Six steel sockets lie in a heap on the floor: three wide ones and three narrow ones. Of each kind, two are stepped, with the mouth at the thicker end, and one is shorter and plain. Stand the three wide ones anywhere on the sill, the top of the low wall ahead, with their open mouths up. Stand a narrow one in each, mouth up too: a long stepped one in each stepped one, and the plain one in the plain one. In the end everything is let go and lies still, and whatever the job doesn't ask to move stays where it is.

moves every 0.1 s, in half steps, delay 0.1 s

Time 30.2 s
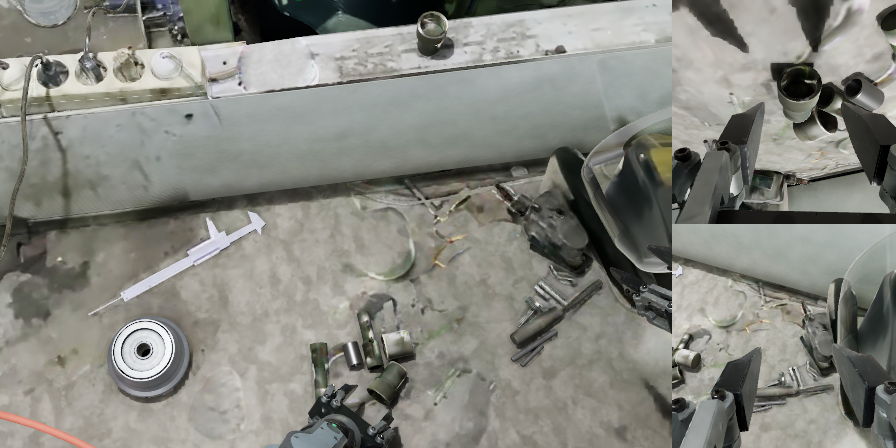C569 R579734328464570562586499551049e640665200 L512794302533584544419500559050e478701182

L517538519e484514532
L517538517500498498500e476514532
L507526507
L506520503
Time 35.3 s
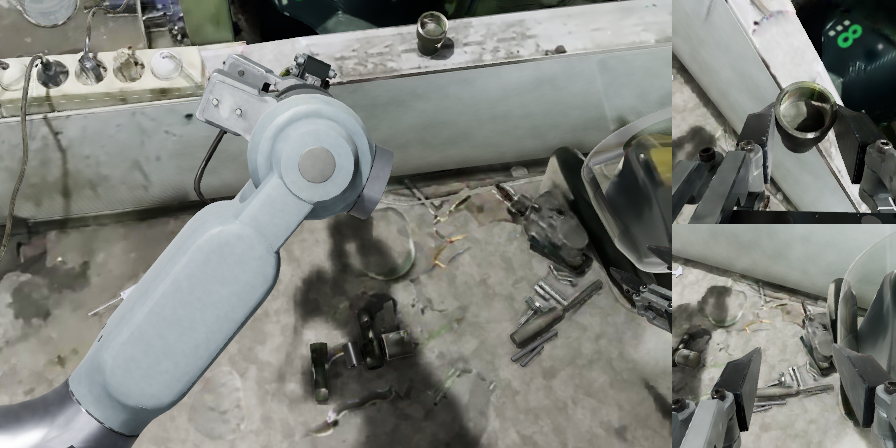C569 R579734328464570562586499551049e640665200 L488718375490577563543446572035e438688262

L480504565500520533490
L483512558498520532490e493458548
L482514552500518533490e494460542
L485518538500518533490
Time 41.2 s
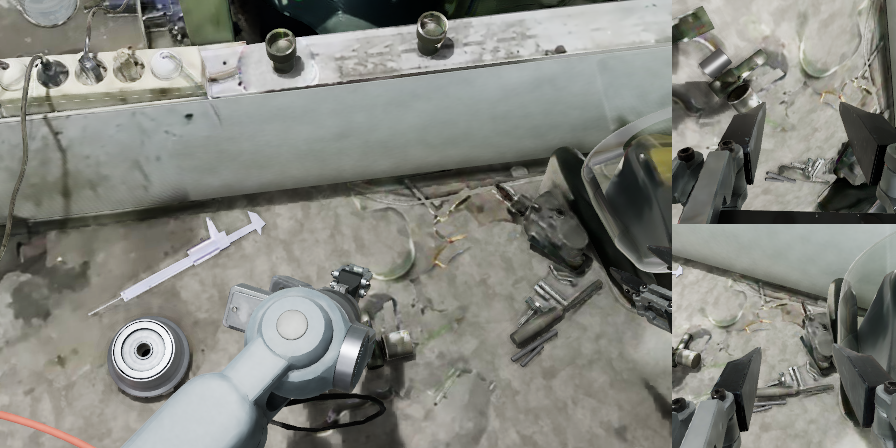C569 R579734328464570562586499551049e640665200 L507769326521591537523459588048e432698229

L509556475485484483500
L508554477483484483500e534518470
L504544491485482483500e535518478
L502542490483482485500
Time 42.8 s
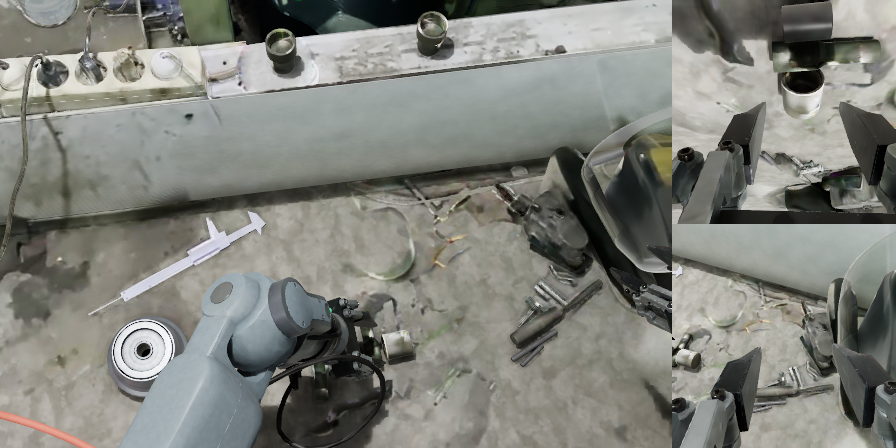C569 R579734328464570562586499551049e640665200 L514792319547587511479499598048e446705227

L495502505
L497498506
L499498504
hold
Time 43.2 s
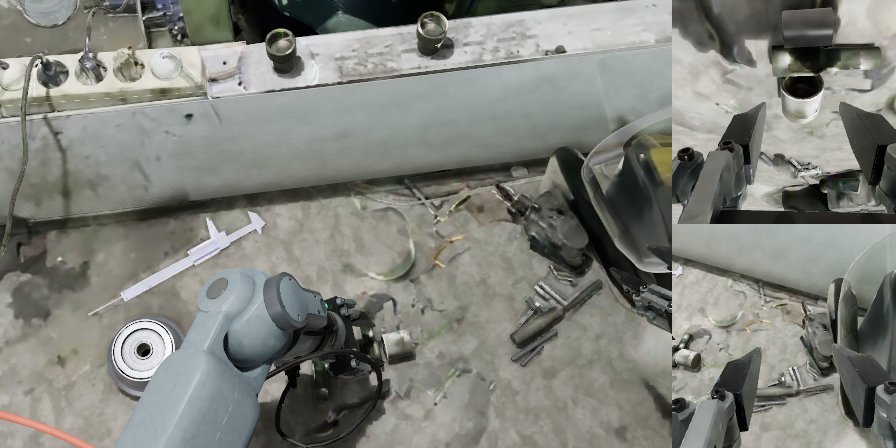C569 R579734328464570562586499551049e640665200 L513793319548587510478501598048e447704228

hold
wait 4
L507516503
L517532505500498502500
L522540502
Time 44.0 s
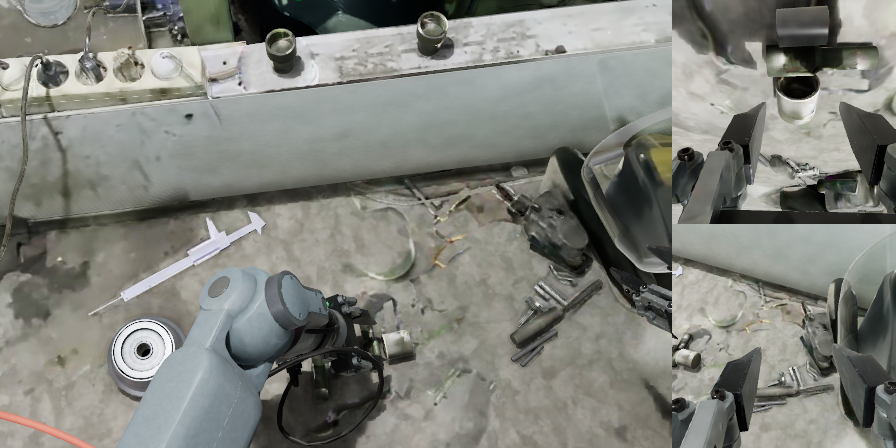C569 R579734328464570562586499551049e640665200 L514795320548587511477501597048e448705229

L523540498
L513526494
L511520494
L513520498
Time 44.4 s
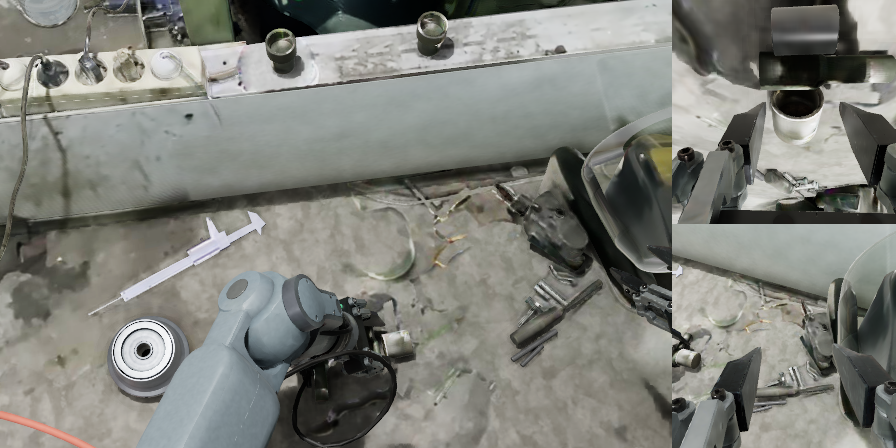C569 R579734328464570562586499551049e640665200 L517801321547587511476501597048e452705231

L515518495
L509514494
L507510495
L505506495
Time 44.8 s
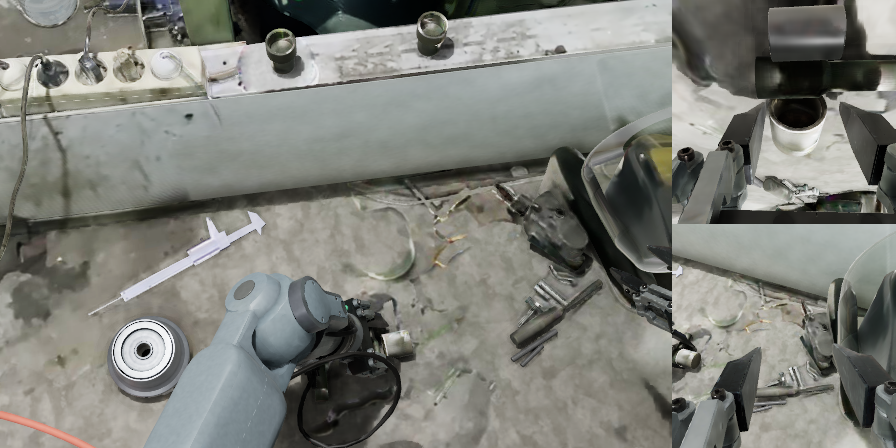C569 R579734328464570562586499551049e640665200 L518803322547587511476501597048e454706232

L505504495500502500460
L505504495500502500460
L505502495500502500463
L505502495500502500467
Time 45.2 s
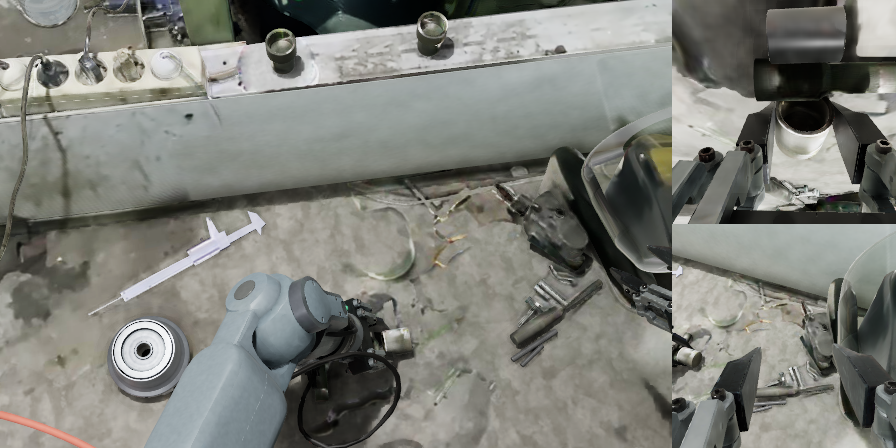C569 R579734328464570562586499551049e640665200 L518804322547587511476501597035e454706232

L505502495500502500466
L503502494498500500466
L501496496
L501492496
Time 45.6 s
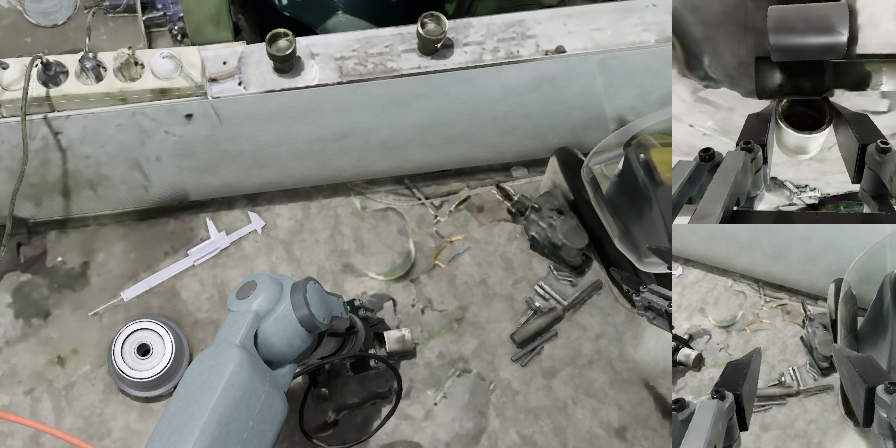C569 R579734328464570562586499551049e640665200 L519804321547587511476501597035e454706232

L502478500
L500464502
L501474504
L501488504
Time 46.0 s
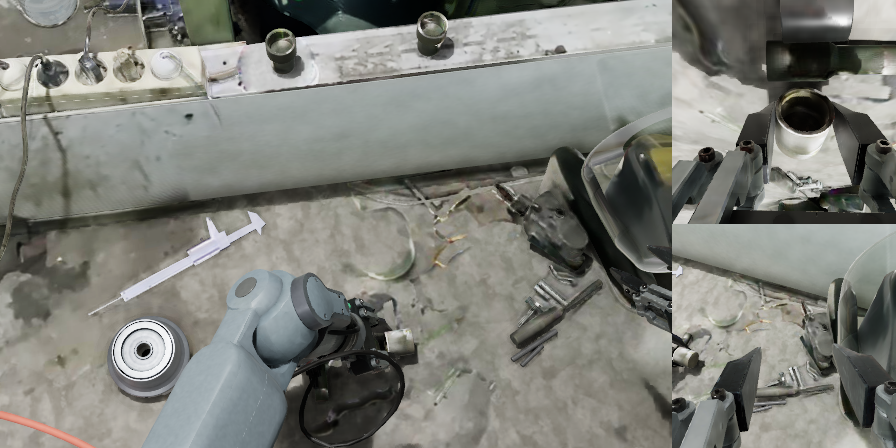C569 R579734328464570562586499551049e640665200 L519800321547588510476502597035e453705232

hold
hold
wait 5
L500478502
L500456502
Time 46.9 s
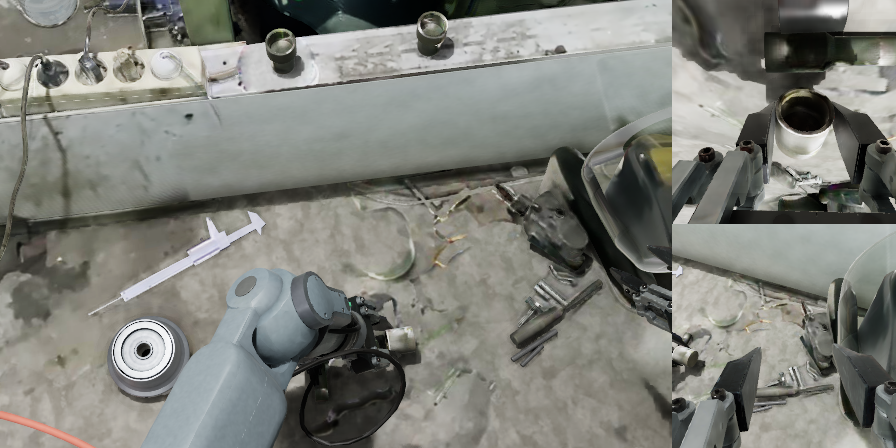C569 R579734328464570562586499551049e640665200 L519798320547588510476502597035e452705231

L501424506513508505490
L501406506523514508490
L507398520529520509490
L507398538530522512490
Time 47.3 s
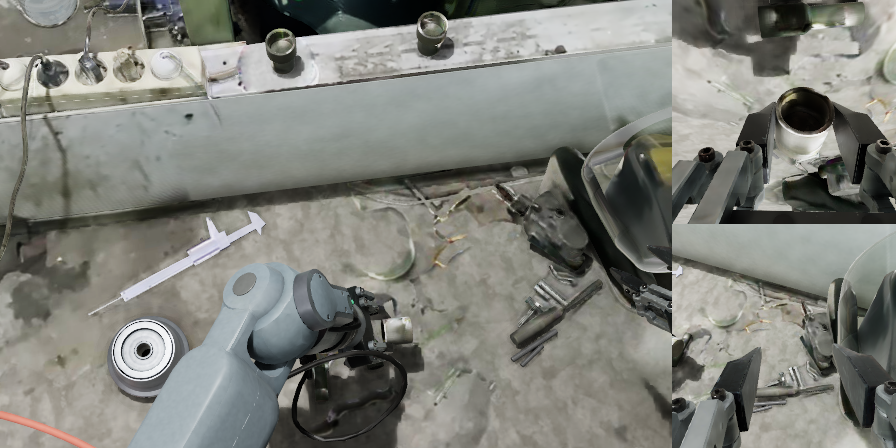C569 R579734328464570562586499551049e640665200 L518784322543589516483491598035e446704229

L501400551530522514490
L499402557530522514490
L498406557530522516490
L497406558529522518490
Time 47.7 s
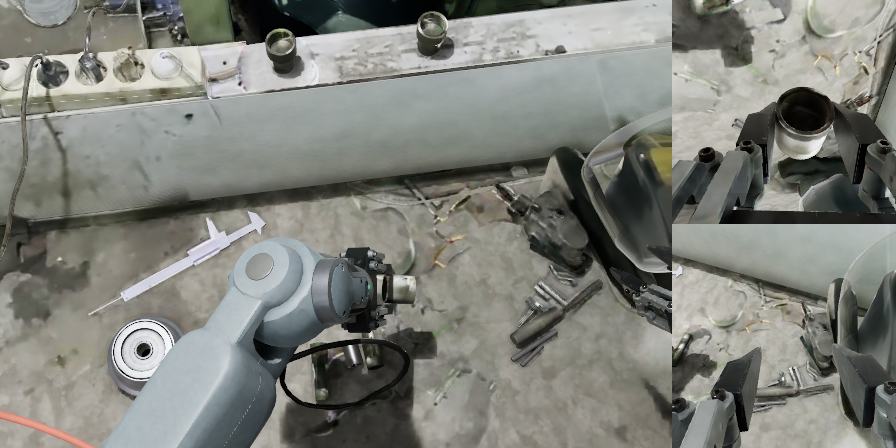C569 R579734328464570562586499551049e640665200 L516765332537589528500470595035e440701233

L497406558529522520490
L497408560527522519490e488480551
L497410560527522521490e490476553
L496412562527520521490
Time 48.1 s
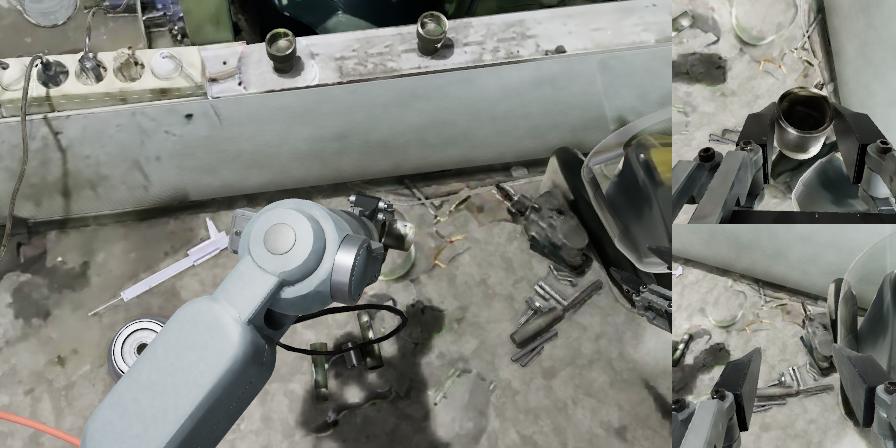C569 R579734328464570562586499551049e640665200 L514747344529587540520454587035e436696243

L496412564525520521490
L491416568524520523490
L490420575524520525490
L491428578523520527490
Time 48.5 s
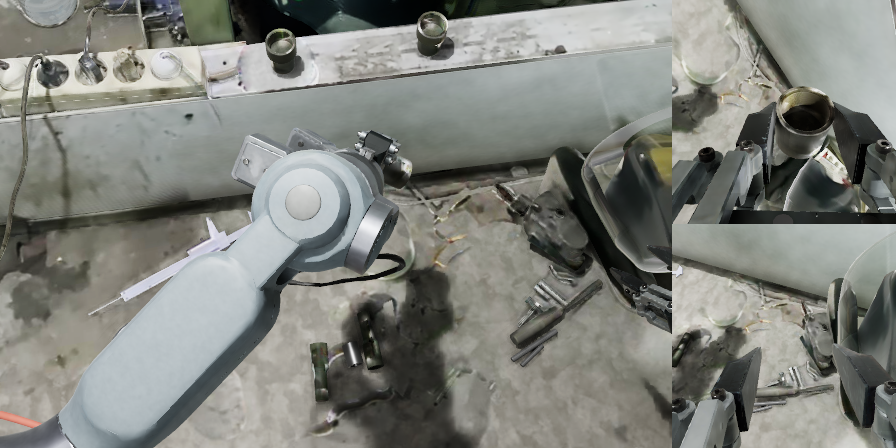C569 R579734328464570562586499551049e640665200 L512729357521583551540445573035e434690255

L490452575521518526490
L489474569519518528490
L489490567519516530490e498462544
L489494569519516528490e500464543
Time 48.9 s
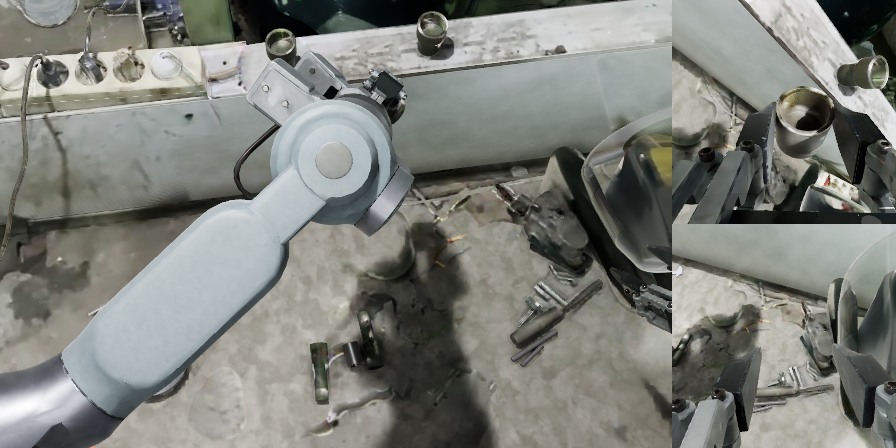C569 R579734328464570562586499551049e640665200 L510720372513578562560445558035e434683266

L487500569519516530490
L485504570516514532490
L488512563516514534490
L487516559516514534490
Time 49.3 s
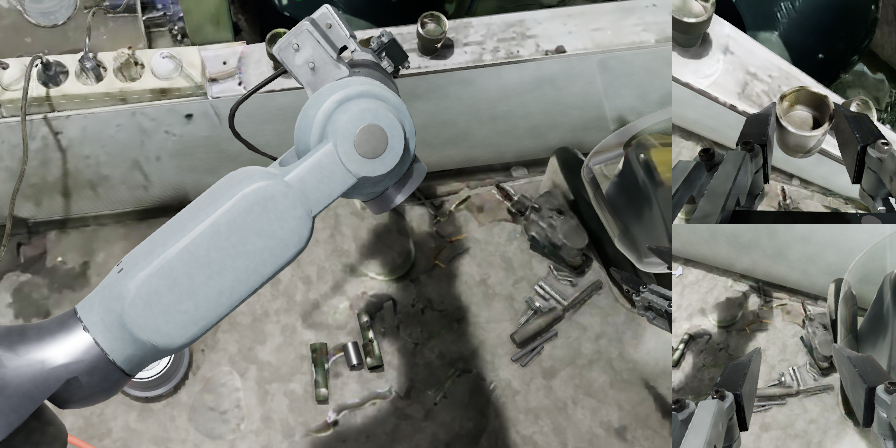C569 R579734328464570562586499551049e640665200 L508720386504570571577453542035e435677274

L490526541514514533490
L492528531514512533490
L497532518512512535490
L500532512512512535490
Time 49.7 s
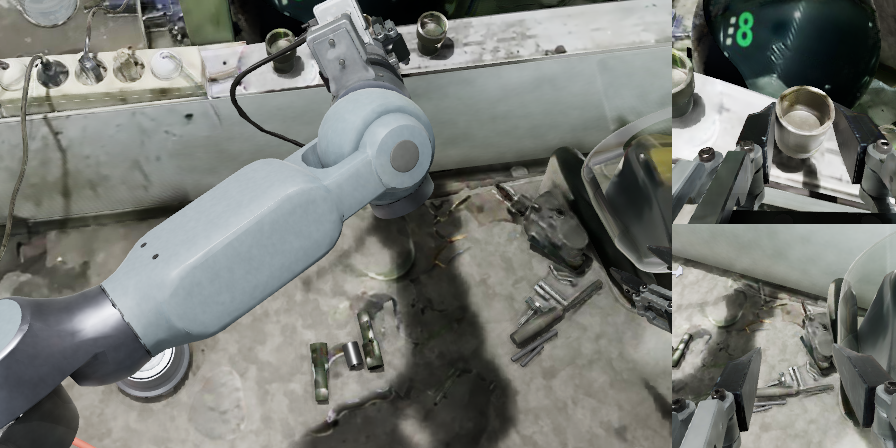C569 R579734328464570562586499551049e640665200 L506724394495561579590470530035e438674278

L499528508512510535490
L499526504510510534490
L500514502504506521490
L500512502502502513490
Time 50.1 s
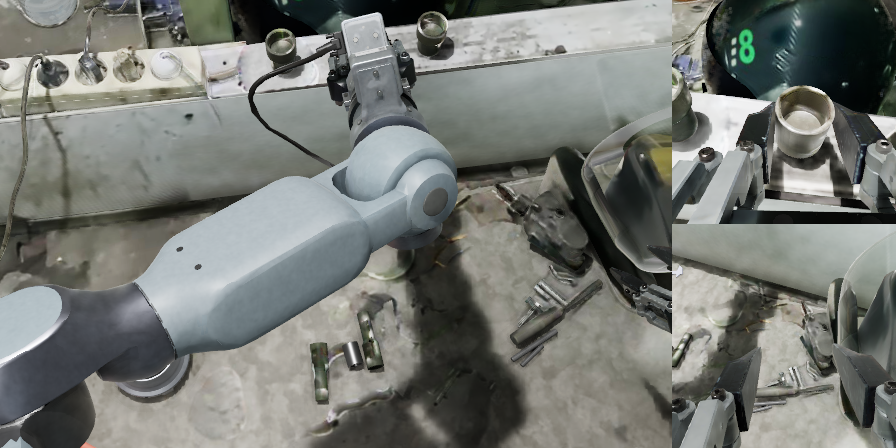C569 R579734328464570562586499551049e640665200 L506729395487553584597490522035e441674280

L499508506504502511490
L502514502504502511490
L498516502501502506490
L500518500
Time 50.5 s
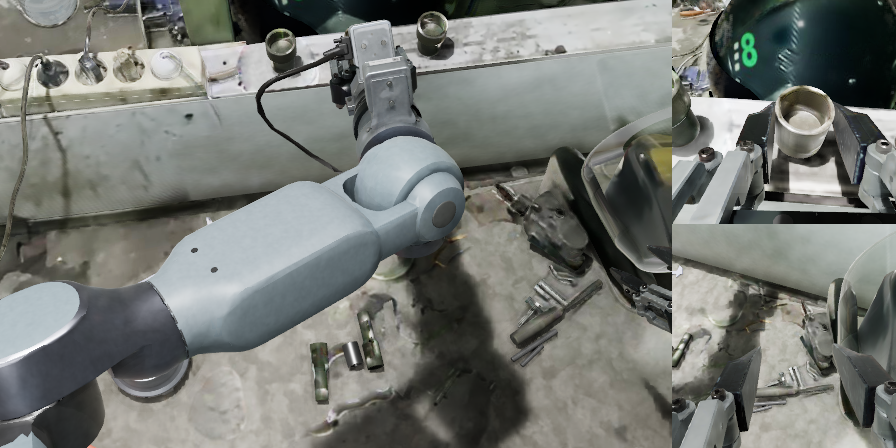C569 R579734328464570562586499551049e640665200 L506731396484550585598496520035e443674281

L500514502
L500508500
L500506498
L500506498
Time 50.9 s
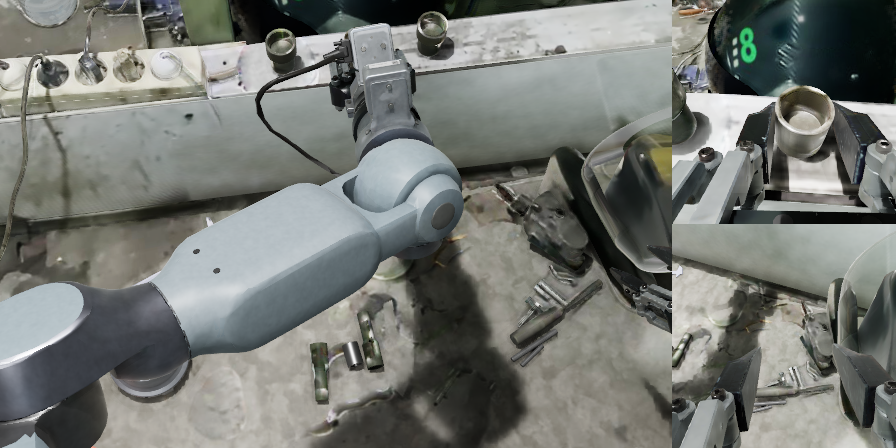C569 R579734328464570562586499551049e640665200 L505733396484550585598497520035e444674281

L502506498
L502506498
L500506498
L500506498
L500504498
L500504498500500500515
L500504498500500500515
L500504498500500500512
L500496502
L499494504
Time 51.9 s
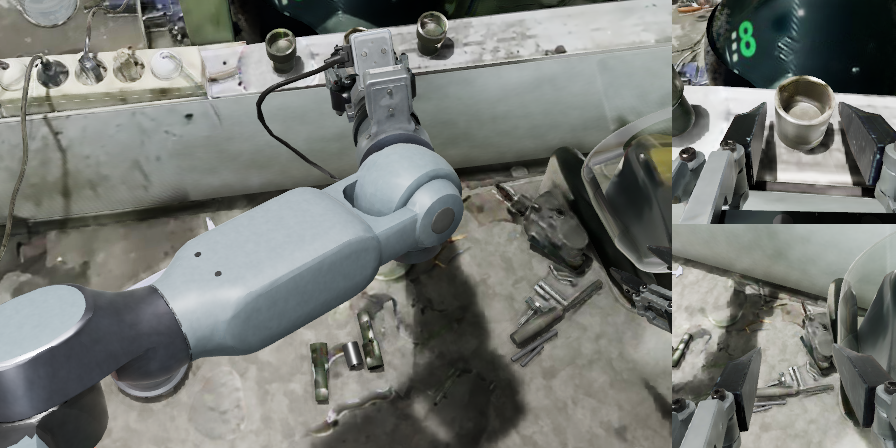C569 R579734328464570562586499551049e640665200 L506734396485551585598497520047e444674281

L499494504
L500496502
L504480480
L507464461
L517454442494502499500
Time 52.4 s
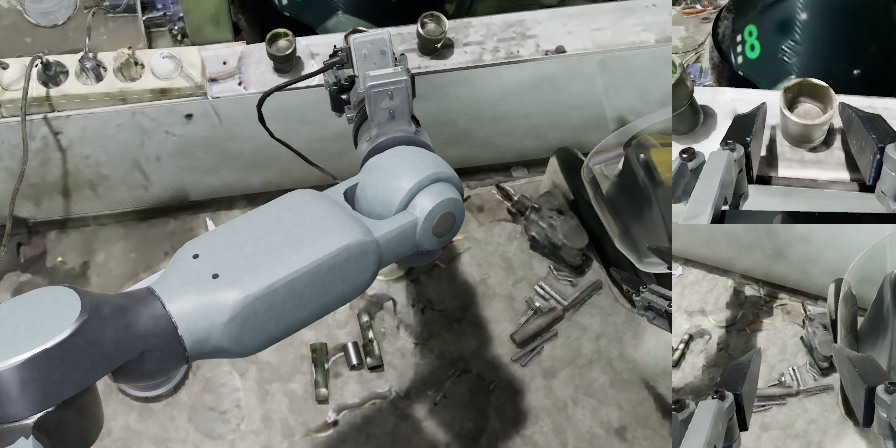C569 R579734328464570562586499551049e640665200 L505732393484550585598497521047e442674280

L519452432488502498500
L520456435487502495490
L520468439485502495490e488510486
L516482438484502497493e493516482
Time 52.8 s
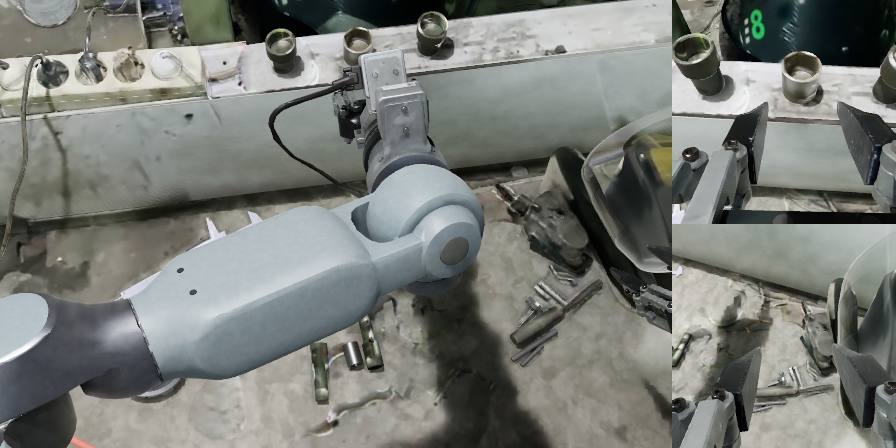C569 R579734328464570562586499551049e640665200 L508725380484558580598499520043e438673279

L512492435484500497500
L506508438482500497500
L501520441482502497500
L490530445484502497500
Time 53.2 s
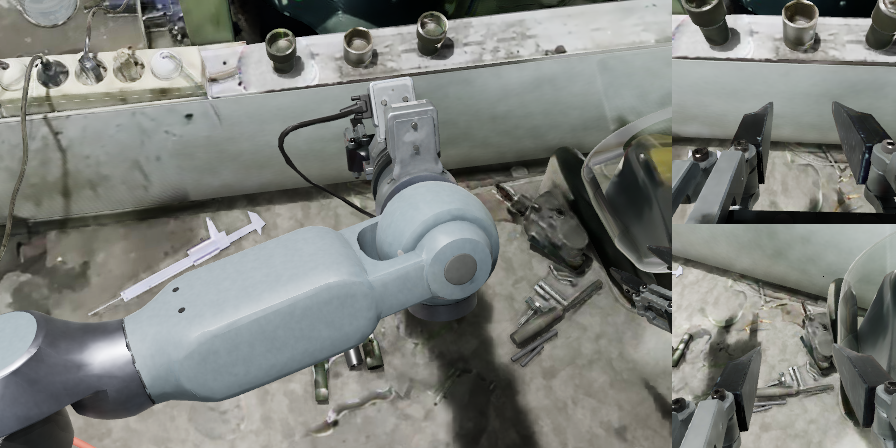C569 R579734328464570562586499551049e640665200 L510726366486568572598500519039e436675276

L490536447484500497500
L487540451482500497500
L488542453482502497500
L483542458484500499500
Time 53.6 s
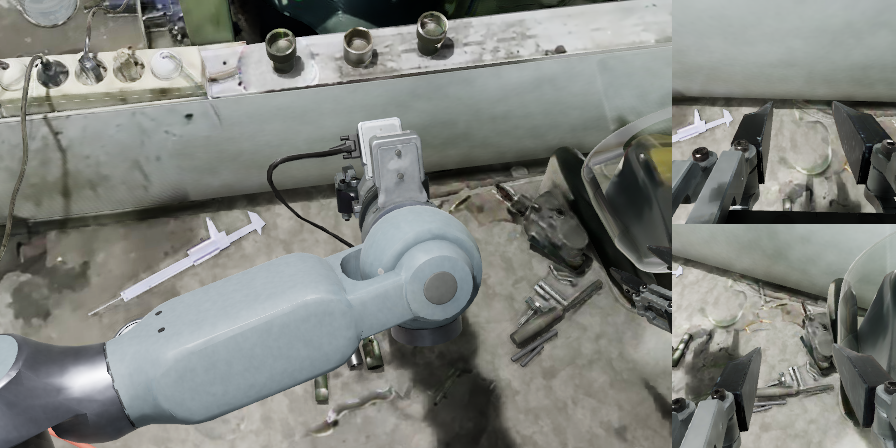C569 R579734328464570562586499551049e640665200 L508734355488577563598501518039e433677272

L486544457484500499500
L483546458482500497500
L481550460482502497500
L481548462484500499500
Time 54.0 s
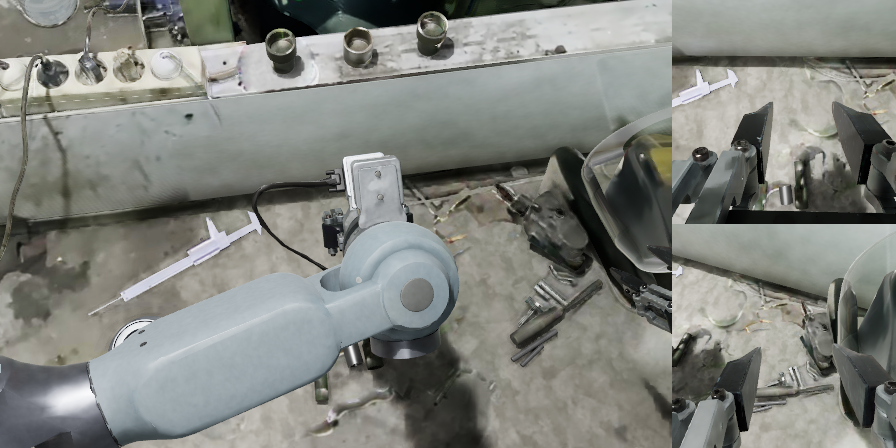C569 R579734328464570562586499551049e640665200 L505745346489585552599502516039e430679268

L479550461484500499500e481492492
L481552462482502497500e481490494
L476554463482502501500
L479554459482500501500
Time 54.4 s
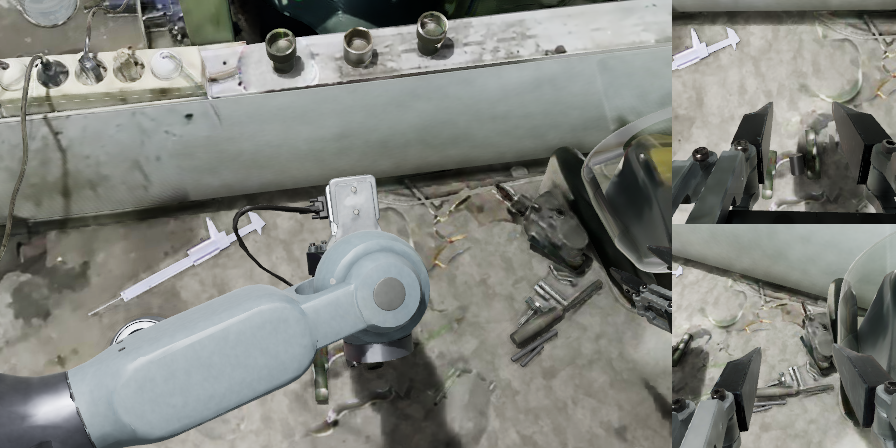C569 R579734328464570562586499551049e640665200 L501755338491591542599502515039e426678266

L481558458482502499500
L479560457482502499500
L479558459482500499500
L481560460482502499500e492496499
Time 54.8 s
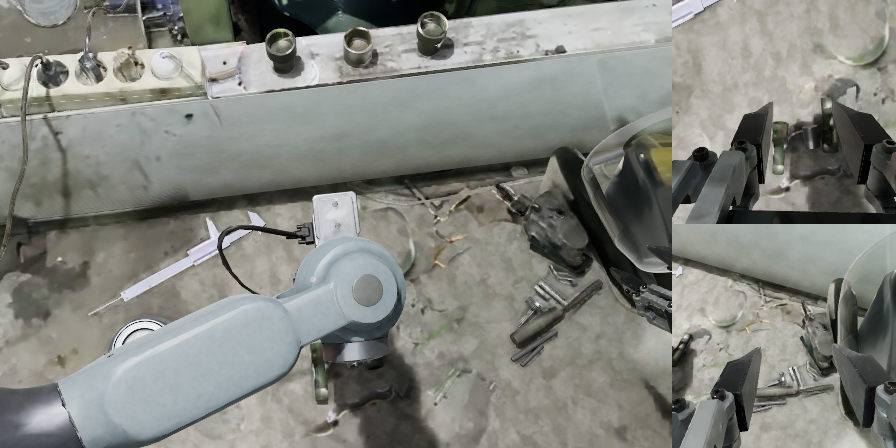C569 R579734328464570562586499551049e640665200 L498766330493595530599503514039e425679263

L481560462482502501500e496496501
L479554470482502501500
L486550475482502499500
L490546480482500499500
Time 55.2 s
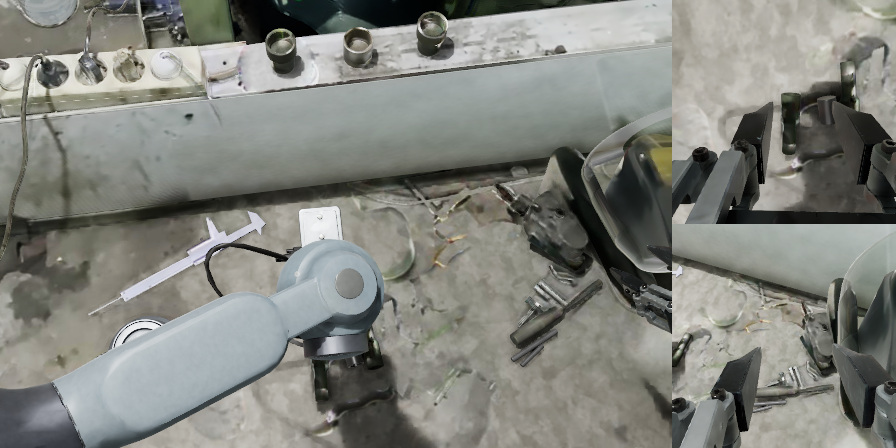C569 R579734328464570562586499551049e640665200 L496777323495598517599503512039e424679263

L493542482482500499500
L494536491484502499500
L493530495484502499500e513484529
L494526497482500499500e515480537
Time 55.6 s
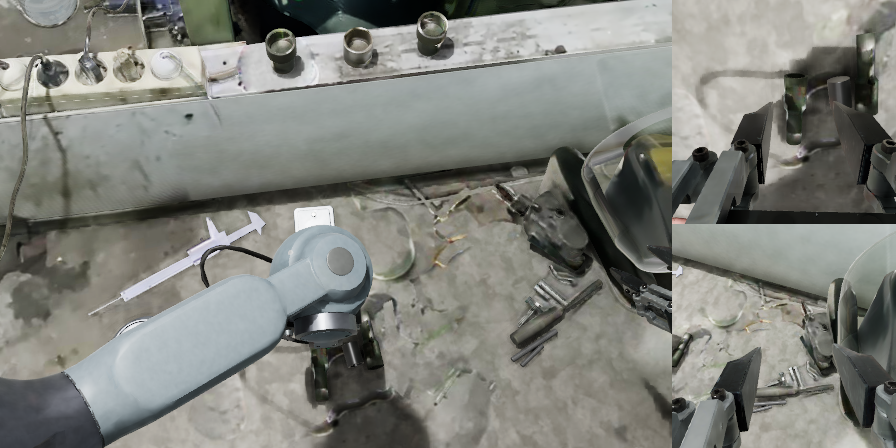C569 R579734328464570562586499551049e640665200 L495785320497600504599502510039e427680265

L489522502484502499500
L491514502492502500500
L492514499492500500500
L501516494488502498500e515482529
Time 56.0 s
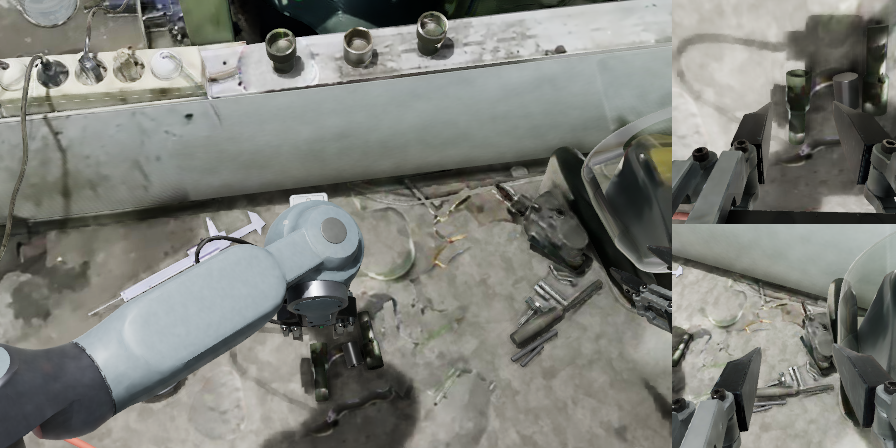C569 R579734328464570562586499551049e640665200 L495788319498600495600502509039e430677270

L496516499490500500500e516476534
L487514504489502502500
L494516499486502499500
L494514499490500500500
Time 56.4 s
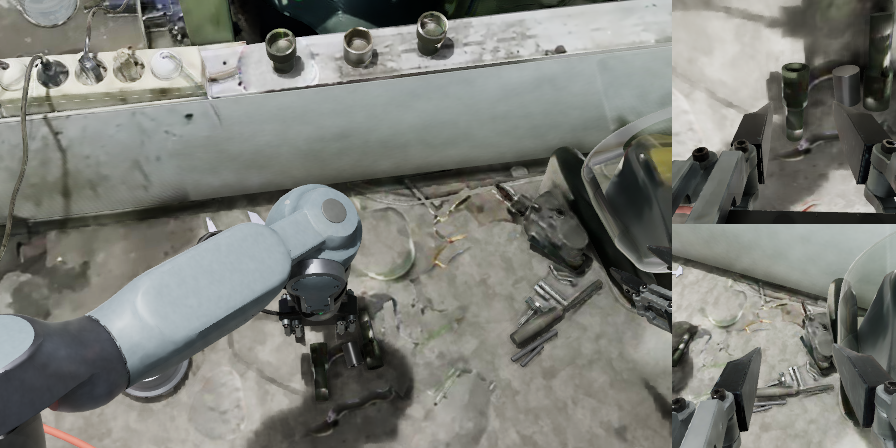C569 R579734328464570562586499551049e640665200 L495791319500599486600501507039e433674275

L494508501e509484518
L496504499e501484514
L496500501
hold
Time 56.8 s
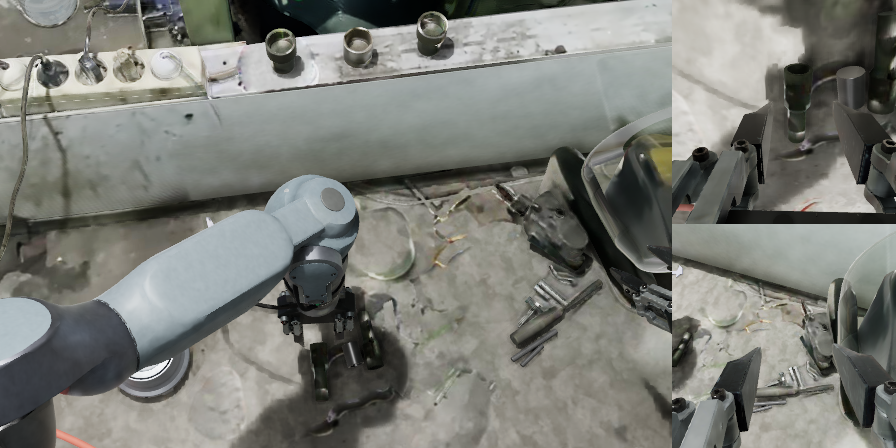C569 R579734328464570562586499551049e640665200 L495792319500599483600501508039e436673278

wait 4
L499516494
L500534490
L499544486
L496546487e521504508
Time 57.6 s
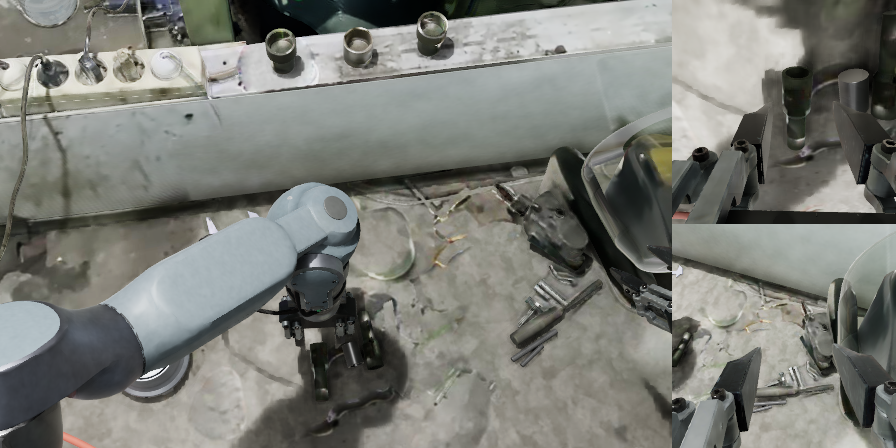C569 R579734328464570562586499551049e640665200 L495796318500599483600501507039e437674278

L495528493e514492515
L490518498
L493518503
L498518498
